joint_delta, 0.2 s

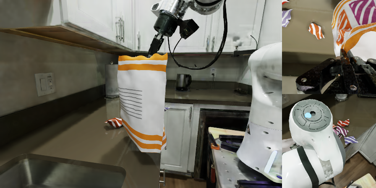R joints 6 -46 -6 -159 4 138 -16, 406 21 319, 42 12 -90, -28 96 0, 5. Camera 237 528 308, 35 -91 -21, -93 -36 1

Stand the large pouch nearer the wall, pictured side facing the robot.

R493488507505496476511495
